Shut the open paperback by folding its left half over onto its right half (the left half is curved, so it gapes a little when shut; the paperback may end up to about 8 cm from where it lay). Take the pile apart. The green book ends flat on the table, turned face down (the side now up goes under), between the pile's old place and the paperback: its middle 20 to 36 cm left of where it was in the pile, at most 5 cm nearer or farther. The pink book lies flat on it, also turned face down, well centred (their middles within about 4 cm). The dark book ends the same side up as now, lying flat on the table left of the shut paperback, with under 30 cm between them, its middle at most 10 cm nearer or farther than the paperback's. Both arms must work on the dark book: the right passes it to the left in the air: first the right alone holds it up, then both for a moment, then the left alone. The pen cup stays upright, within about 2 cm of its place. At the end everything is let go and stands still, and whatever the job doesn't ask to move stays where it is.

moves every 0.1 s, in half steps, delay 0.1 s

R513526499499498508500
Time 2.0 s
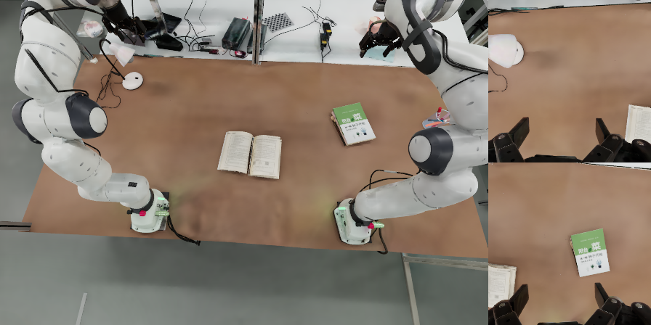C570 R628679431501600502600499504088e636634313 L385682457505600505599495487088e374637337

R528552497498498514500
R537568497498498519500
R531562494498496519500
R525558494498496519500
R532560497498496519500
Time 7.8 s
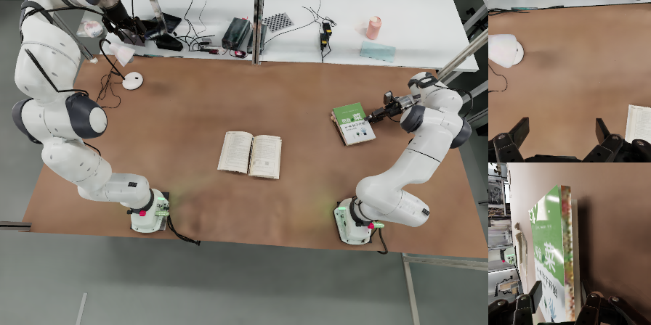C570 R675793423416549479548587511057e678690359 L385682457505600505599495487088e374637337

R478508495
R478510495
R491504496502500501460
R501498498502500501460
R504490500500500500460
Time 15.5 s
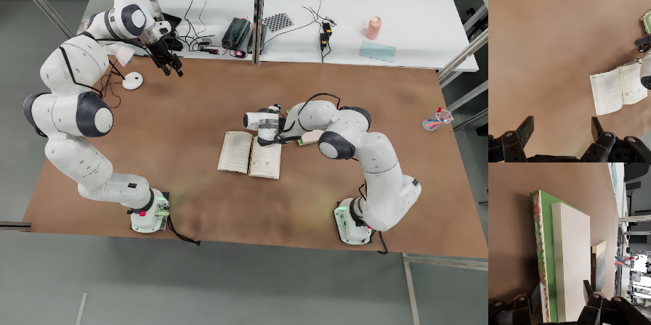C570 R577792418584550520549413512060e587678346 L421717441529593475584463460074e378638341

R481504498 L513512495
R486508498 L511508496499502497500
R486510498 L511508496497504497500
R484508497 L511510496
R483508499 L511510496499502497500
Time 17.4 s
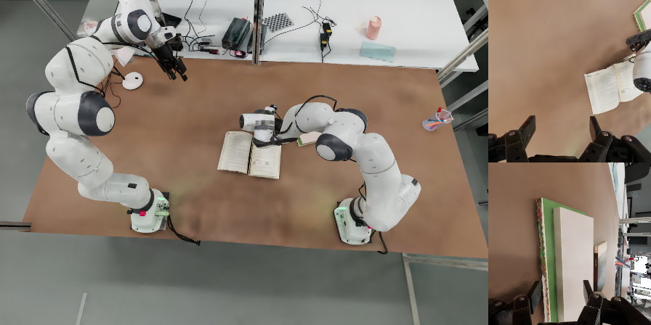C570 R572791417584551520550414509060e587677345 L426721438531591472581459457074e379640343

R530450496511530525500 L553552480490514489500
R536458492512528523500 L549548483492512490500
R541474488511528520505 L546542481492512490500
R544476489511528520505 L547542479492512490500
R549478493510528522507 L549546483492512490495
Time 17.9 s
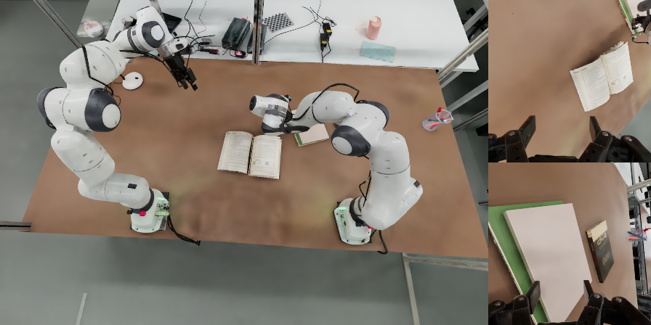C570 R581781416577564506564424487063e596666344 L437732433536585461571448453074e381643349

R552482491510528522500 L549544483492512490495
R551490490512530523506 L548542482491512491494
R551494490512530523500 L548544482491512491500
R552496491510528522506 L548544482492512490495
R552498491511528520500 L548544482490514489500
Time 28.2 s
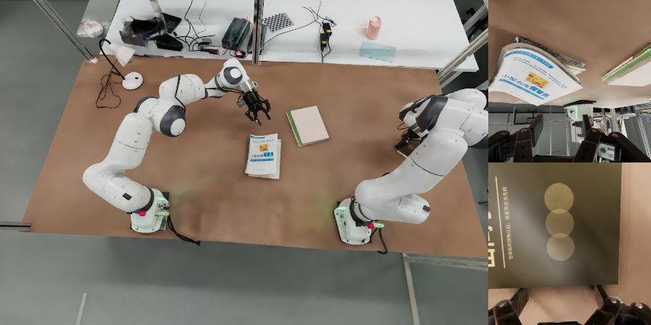C570 R729804393500600500434500425087e665655342 L529768407552549430583493556056e418692373

R543500447500476500500
R547500449500476500500
R547500449500476500500
R548500451500476500500
R551502455502478501500
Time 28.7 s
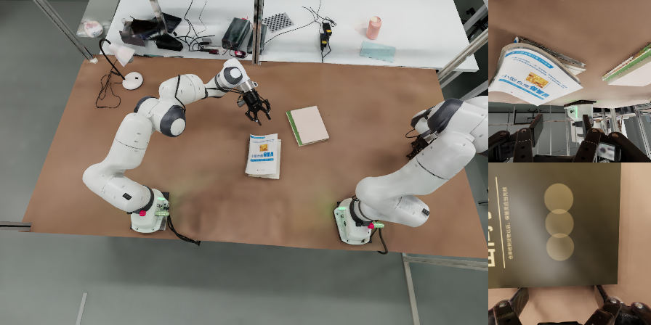C570 R742804377500600500454500411087e672654336 L529768407552549430583493556056e418692373

R556500459502478501500
R557502460500476500500
R558502464498476499500
R559502467500478500500
R562502469500478500500
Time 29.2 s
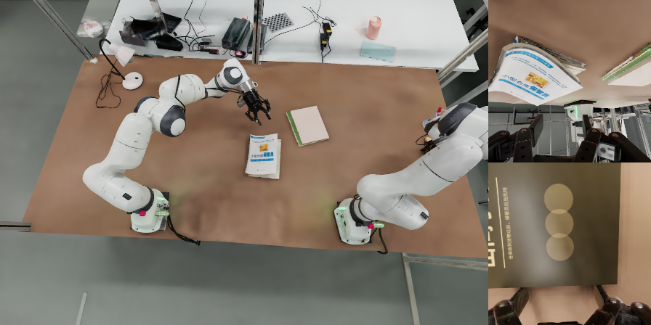C570 R755803367500600500473500404087e679656332 L529768407552549430583493556056e418692373

R566502470500476500500
R566504475500476500500
R565504477499478502500
R568502480499482502500
R570500485500486500500
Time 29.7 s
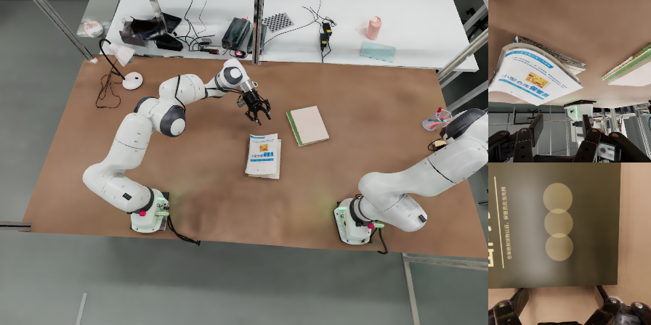C570 R772804360500600500493500400087e687660329 L529768407552549430583493556056e418692373

R566502495500492500500
R562502499
R534480502
R510458502
R507442490515500500500
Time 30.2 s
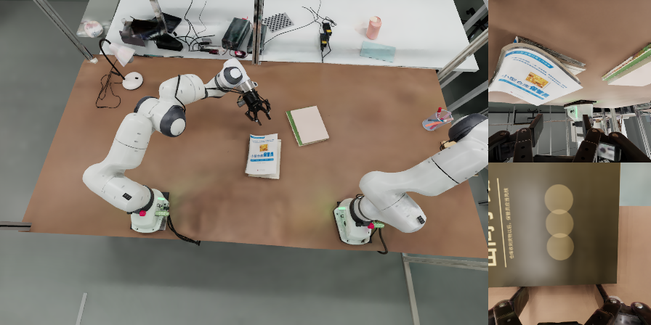C570 R783801359500600500496500400087e693665327 L529768407552549430583493556056e418692373

R522442479530500501500
R543460462540498498491
R547468464540498498491
R546478477538500499485
R551480475539500500491
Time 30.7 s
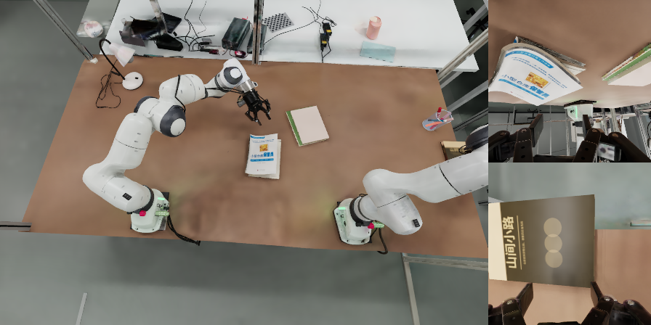C570 R791789352501596527496527404077e695659313 L529768407552549430583493556056e418692373

R556486468539498500485
R558492464540498498492
R558496469538498497486
R559500472538498497492
R536502483522500499494
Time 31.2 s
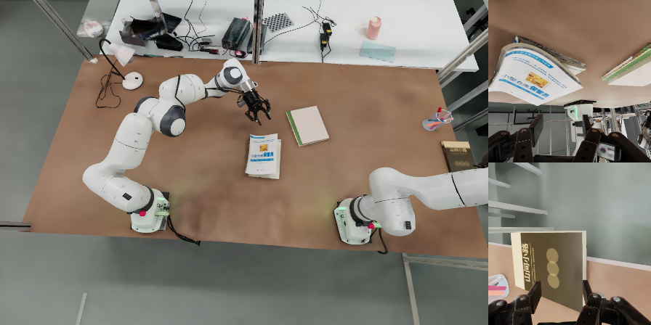C570 R804786343502581558497558419056e703666297 L529768407552549430583493556056e418692373

R531506485520500500500
R530504492521498498500
R538508480527500499500
R523510478517500501500
R515506496512498499500
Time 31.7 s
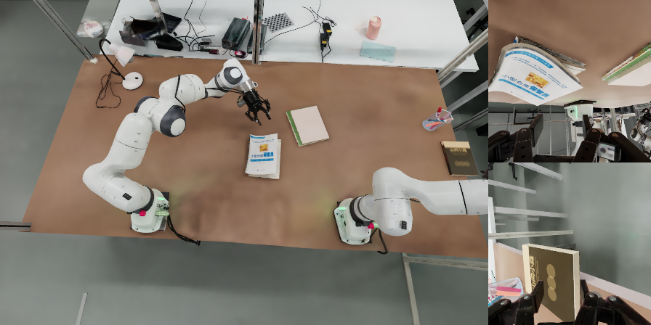C570 R812789337502567574497574433052e710678288 L529768407552549430583493556056e418692373

R515506505510498498500
R514516493512500499500
R511514485511500500500
R511504494509500500500
R513504499509500500500
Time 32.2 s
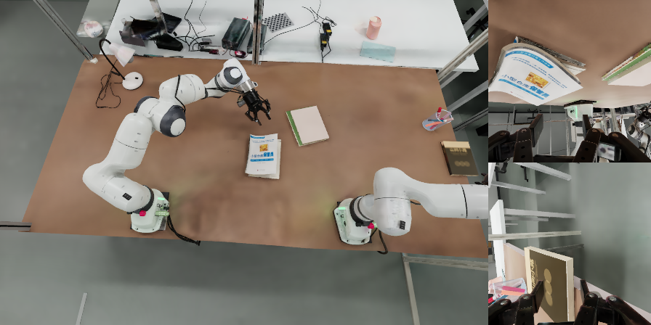C570 R815792336503562578498578438052e713684284 L529768407552549430583493556056e418692373

R511510494511500500500
R510510492509500500500
R507500494
R504496502
R501496503
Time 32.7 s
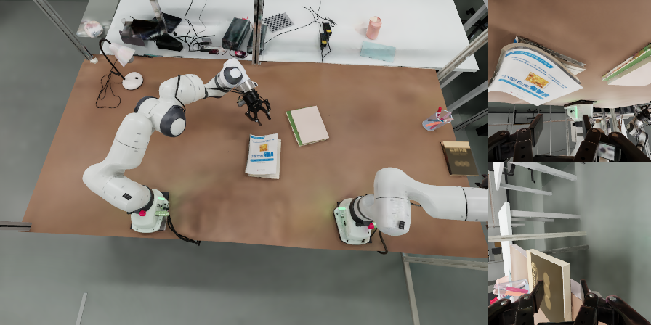C570 R817793336503558582498582442052e714689282 L529768407552549430583493556056e418692373

hold
hold
hold
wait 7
R500510515
R498520530
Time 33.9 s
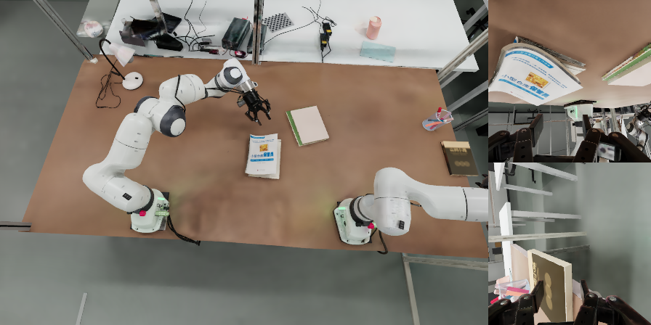C570 R817793336503557582498582443052e715689283 L529768407552549430583493556056e418692373

R499528537
R502526534
R504518530503502499500
R504516530
R501514531
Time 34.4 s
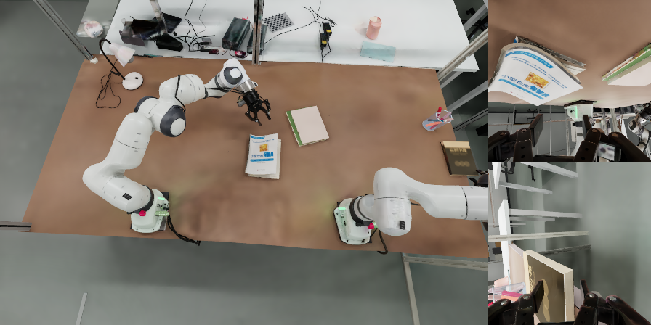C570 R816799345503557582497582443052e716692286 L529768407552549430583493556056e418692373

R504512530
R504512530
R505514528
R503510517500502500460
R503502503498502499460
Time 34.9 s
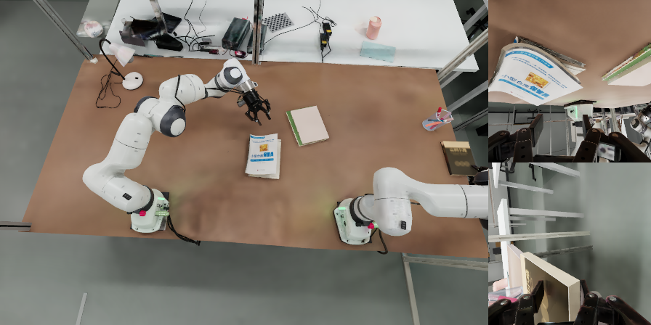C570 R816802352503557582497582443049e717695288 L529768407552549430583493556056e418692373

R501496494500500500460
R499498488498500499460
R499488488506500501460
R499474488513500499460
R499460488523500497460
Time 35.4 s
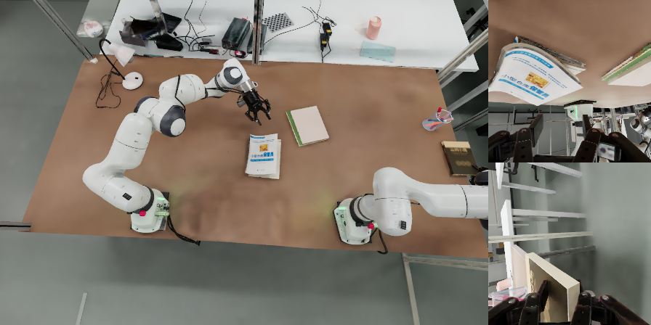C570 R817798351503552586497586448035e717695287 L529768407552549430583493556056e418692373

R500458491525502498465
R499458497527502499470
R501458503528500497475
R501458503521500498479
R499458497513500499483
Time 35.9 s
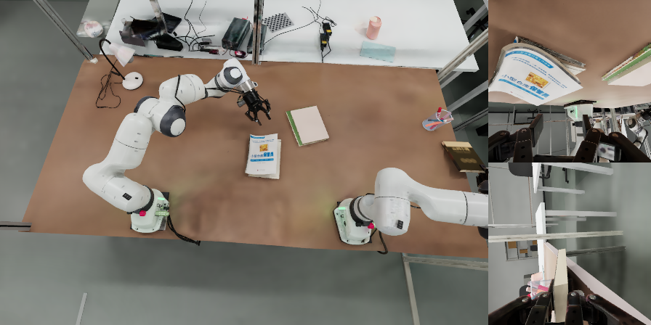C570 R816787351504531595498595469016e716694280 L529768407552549430583493556056e418692373

R483450503512500499484
R467450505511500500484
R454462504509502500484
R453460503509502500490
R471472502506502501490
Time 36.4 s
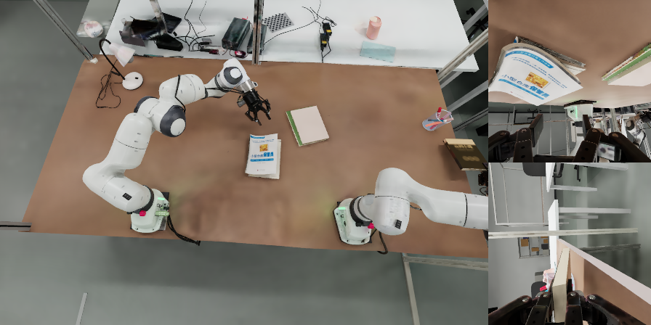C570 R809777351504523597499597477016e713688276 L529768407552549430583493556056e418692373

R490486502
R503498503
R503498503
R504494502
R502496501
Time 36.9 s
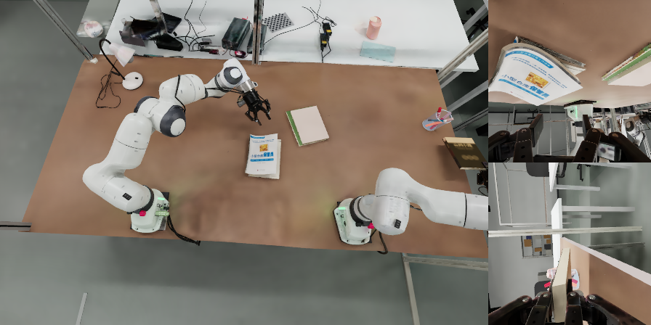C570 R808775351504523597499597478016e712685275 L529768407552549430583493556056e418692373

hold
hold
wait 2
R475480497500494500490
R451462498502490501490
R438452496500488500490
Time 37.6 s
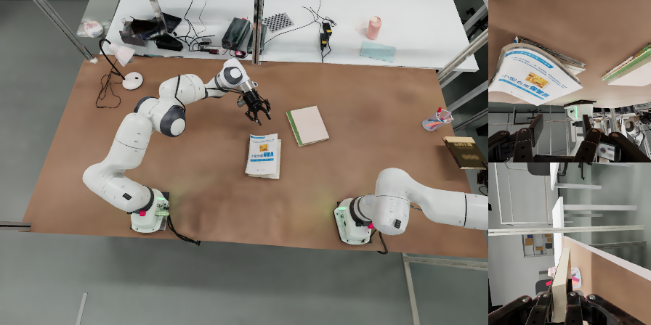C570 R803771352501521598499598479016e710681275 L529768407552549430583493556056e418692373

R441458495500490500490
R438464501502490501490
R438464501502490501490
R437464503500490500490
R435464504500490500490
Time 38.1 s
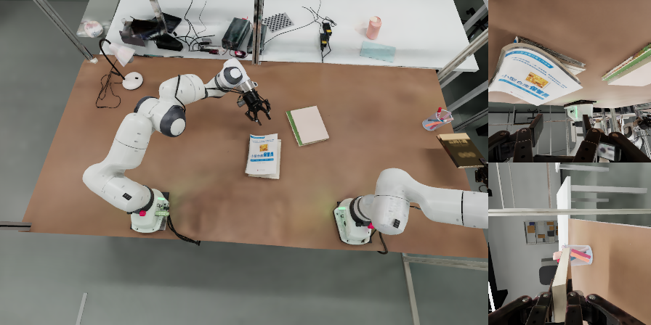C570 R788761351492520598500598480016e703669275 L529768407552549430583493556056e418692373

R436468506500490500490
R436470506501490503490
R435470508501488503490
R435472508500488500490
R434474510500490500490
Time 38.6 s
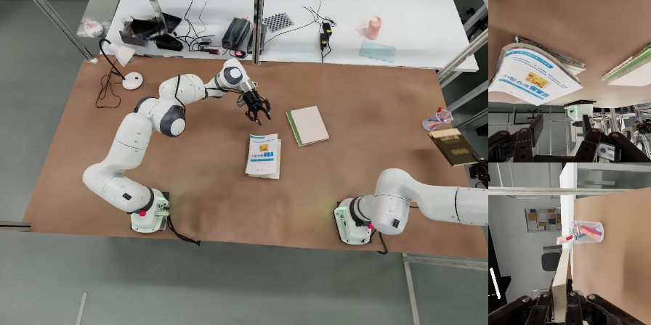C570 R773753354483519597501598481016e697659276 L529768407552549430583493556056e418692373

R432474511502490501490
R432476511502490501490
R435480513500490500490
R434480514500490500490
R432480515500490500490
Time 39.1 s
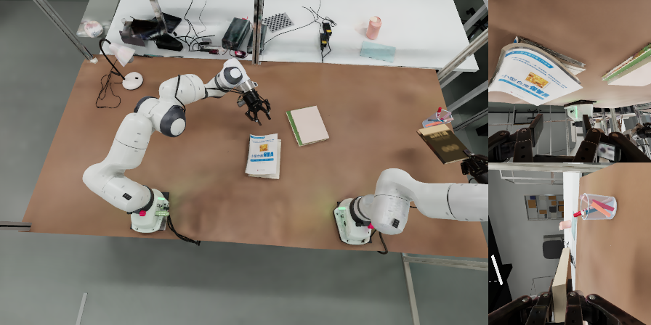C570 R755746357473518595502598482016e688650280 L529768407552549430583493556056e418692373

R432482515500490500490
R431484517502488501490
R433486518501488503490
R435488519499490502490
R433488518500490500490
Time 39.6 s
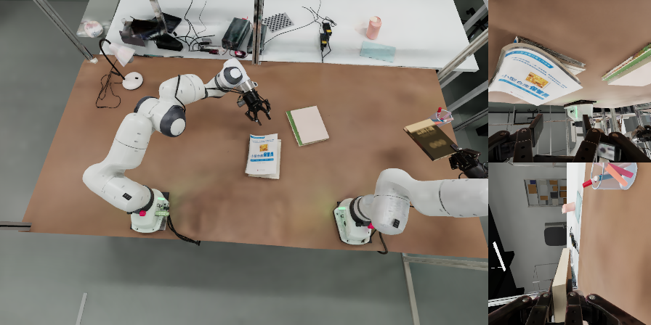C570 R737742362464517592502599483016e680644284 L529768407552549430583493556056e418692373

R432488520500490500490
R434492521502490501490
R436492522502490501490
R433490523502490501490
R435492523500490500490
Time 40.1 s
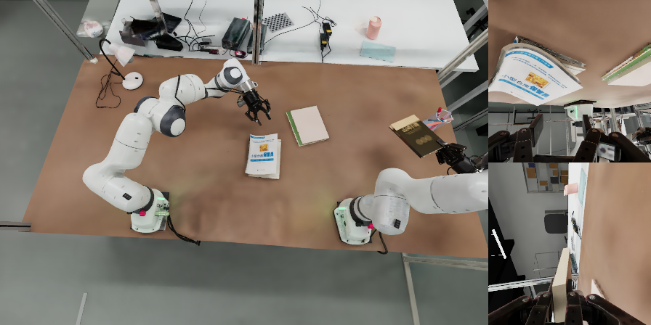C570 R721739367456516589503599484016e674640288 L529768407552549430583493556056e418692373

R433494523500490500490
R433494523502490501490
R433496523502490501490
R435498523502490501490
R435498523502490501490
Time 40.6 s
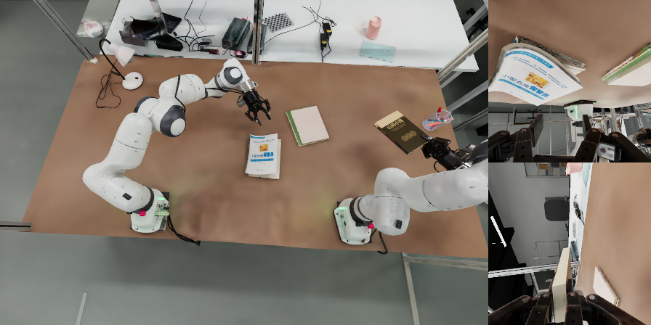C570 R704738373448514584504599485016e666637293 L529768407552549430583493556056e418692373

R435498523502490501490
R433498523500490500490
R435498523500492500490
R434500525502490501490
R435502523502490501490
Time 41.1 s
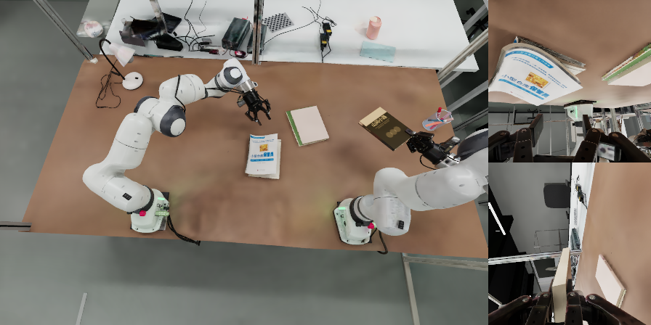C570 R685738380440513579505599487016e658634298 L529768407552549430583493556056e418692373

R435504523501490503490
R435504523500492500490
R432504524500490500490
R435504523500490500490
R435504523502490501490
